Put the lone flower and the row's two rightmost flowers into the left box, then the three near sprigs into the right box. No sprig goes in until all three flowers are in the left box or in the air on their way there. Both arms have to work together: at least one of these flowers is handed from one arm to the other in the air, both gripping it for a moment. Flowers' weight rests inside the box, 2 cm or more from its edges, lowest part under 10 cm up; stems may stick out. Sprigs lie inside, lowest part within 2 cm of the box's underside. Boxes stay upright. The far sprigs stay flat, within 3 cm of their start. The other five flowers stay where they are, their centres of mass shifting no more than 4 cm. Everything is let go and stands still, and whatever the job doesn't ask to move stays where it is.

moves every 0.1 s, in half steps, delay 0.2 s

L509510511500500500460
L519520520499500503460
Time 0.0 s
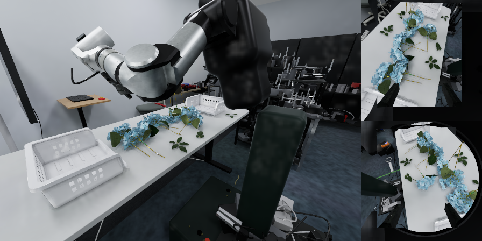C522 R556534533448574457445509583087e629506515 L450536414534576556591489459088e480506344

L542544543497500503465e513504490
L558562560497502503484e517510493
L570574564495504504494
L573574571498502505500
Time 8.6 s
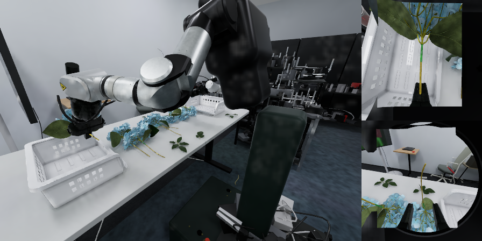C522 R517564571426534558556483581039e605535484 L403569380463589528559499581001e488513343

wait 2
R493502505 L498520501
R485506511 L498538501
R464508524 L503582501
R448512532 L503612501
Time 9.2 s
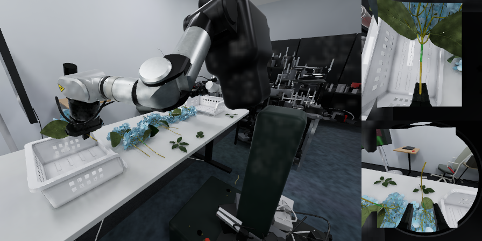C522 R516565571426535558555482581039e605534486 L401571380462588528559500581001e487513345

R444512536501498502500e458486554 L507620501
R444512536e458482556 L506610504
R455512532 L504584505
R459510526 L506564504
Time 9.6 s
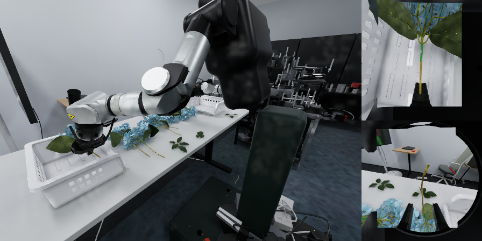C522 R508568578426534558555483582039e598533494 L401591379462588528559500581000e487518351

R471506519 L502538504
R481502512 L503526503
R490500506500498500460 L502514504500498500535
R494500502500498500460 L503508503500498500535
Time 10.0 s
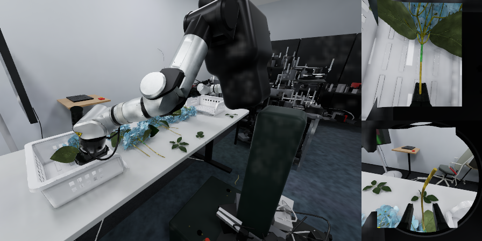C522 R501570582426534557555482582039e592530500 L401601379462588528559500581000e485520356

R498496501500500500475 L503504503500500500526
R498496501500500500495 L503502503500502500507
R497496499 L503502501
L503504501
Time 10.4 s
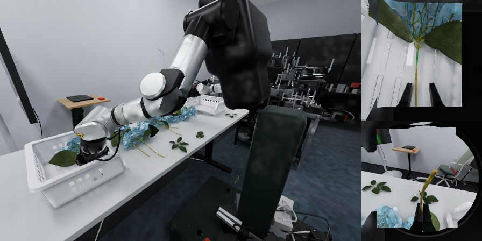C522 R500570583425535557554482582001e592529502 L401603380462588528558500582035e485521357

L504504500
L504504500
hold
R499490503 L506490500
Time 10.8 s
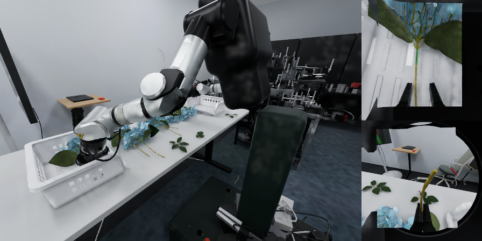C522 R500570583425534557554482582001e592530502 L401603380462588528558500581035e485521357

R502482504 L508476499
R507456506 L512444497498502501500
R513438505 L513418495499506503500
R524408505 L514396507504516509500
R532394500 L514388518507522512500
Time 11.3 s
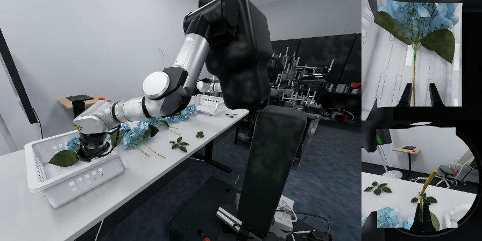C522 R501565583425535556554482582001e593530501 L403595380462588529559499581035e488520352

R535384496 L513382527511526515500
R537386495 L513380531513528516500
R530412498 L513386531514528514500
R520440500 L512390530514528512500
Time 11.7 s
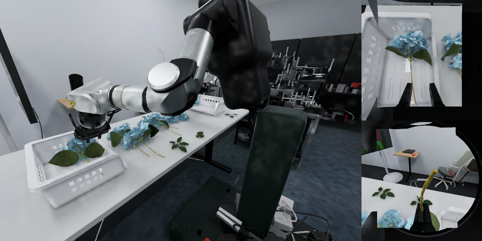C522 R507544582425535556554483582001e597531499 L406571386460582541571499570035e493515343

R509476501 L507418521508520510500
R503490503 L504446514505512507500
L504478505503506503500
L502494499
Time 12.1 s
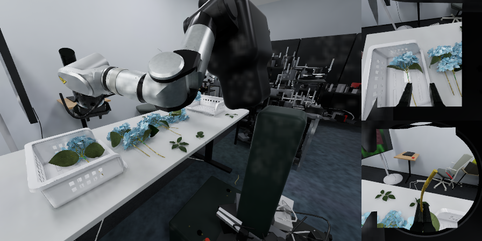C522 R510534582425534557554482582001e599530500 L407553391462575554581500558035e493511338

hold
hold
hold
hold
